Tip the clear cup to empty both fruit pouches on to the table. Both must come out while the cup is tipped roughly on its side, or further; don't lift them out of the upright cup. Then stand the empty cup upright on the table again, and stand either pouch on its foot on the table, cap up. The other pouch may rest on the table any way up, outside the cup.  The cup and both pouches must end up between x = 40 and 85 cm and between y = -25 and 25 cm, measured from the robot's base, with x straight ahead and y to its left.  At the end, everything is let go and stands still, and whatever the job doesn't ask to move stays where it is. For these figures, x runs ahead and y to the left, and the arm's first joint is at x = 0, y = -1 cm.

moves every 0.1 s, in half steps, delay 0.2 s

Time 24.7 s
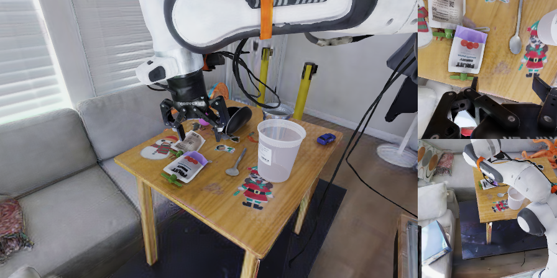C532 R493583371519598509593485466088e595522338

R441542516561522507500
R455528516546516507500
R455520516544514508500
R457514520541514508500
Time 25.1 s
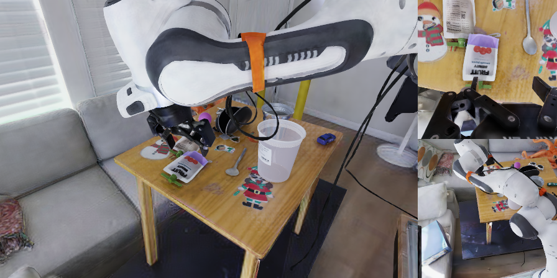C532 R487590371521593531589495455088e591526332

R458510521541512508500
R461512516539510508500
R465510514534508507500
R468508514530508509500
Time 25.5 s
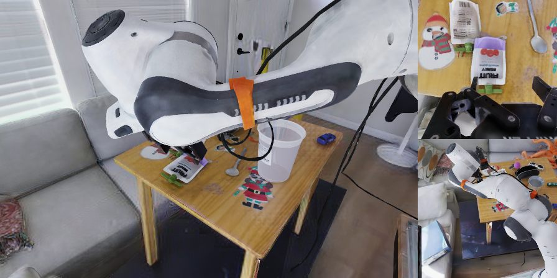C532 R483593372522587544586504450088e587530328

R471504514529508507500
R471502514526506507500
R472502512527506506500
R476498511523504505500
